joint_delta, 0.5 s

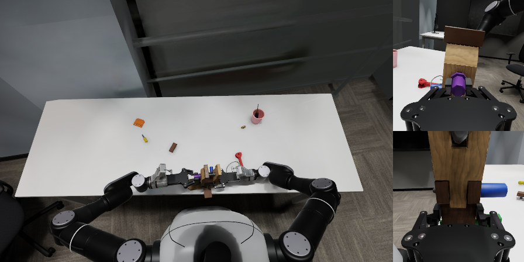R joints 59 45 -115 -78 71 -51 47, 306 -33 74, -6 100 0, 100 6 -2, 48. L joints -59 66 104 -106 -68 -28 -39, 302 41 164, 8 -100 -1, -99 -8 13, 18. Camera 59 29 1159, 43 0 -90, -5 -100 -2

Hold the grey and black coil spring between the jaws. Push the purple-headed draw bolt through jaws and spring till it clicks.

R499498500501500500501457 L501495499500496505501482
